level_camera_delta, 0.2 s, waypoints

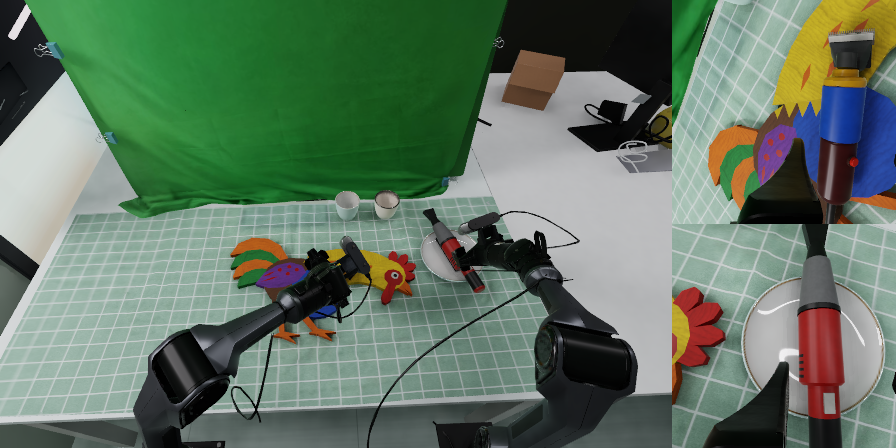R 342 747 499, -12 79 60, 94 -10 33, 73. L -22 737 420, -6 84 54, 54 49 -69, 66. Camera 859, 0 79 62, 100 0 0

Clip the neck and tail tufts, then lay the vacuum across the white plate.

R500494502501500499501 L502496500500501498499
